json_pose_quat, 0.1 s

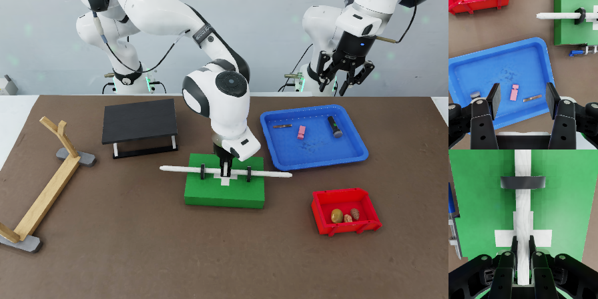R 549 -8 85, -1 -2 -100, 100 -7 -1, 14. L 424 280 298, 17 -18 -97, -11 -98 16, 55. Camera 1034 -25 847, -60 1 -80, 1 100 1
{"right": {"position": [0.549, -0.008, 0.085], "rotation": [0.004, 0.730, 0.683, -0.009], "gripper": 0.014}, "left": {"position": [0.424, 0.280, 0.298], "rotation": [0.088, 0.991, -0.048, 0.092], "gripper": 0.055}}

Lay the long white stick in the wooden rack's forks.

{"right": {"position": [0.555, -0.017, 0.170], "rotation": [0.002, 0.746, 0.666, 0.001], "gripper": 0.000}}
